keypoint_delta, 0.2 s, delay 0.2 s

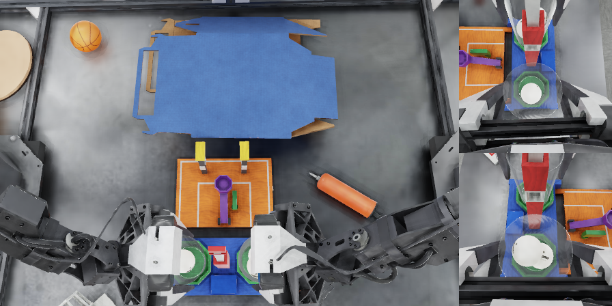R 29 684 38, -60 80 0, -1 -1 100, 73. L -83 680 35, 61 79 0, 2 -2 -100, 72. Camera 781, -2 95 30, 100 2 0

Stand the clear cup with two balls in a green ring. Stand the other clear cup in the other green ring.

R497505501503502504504503495 L501505500498501505499500496
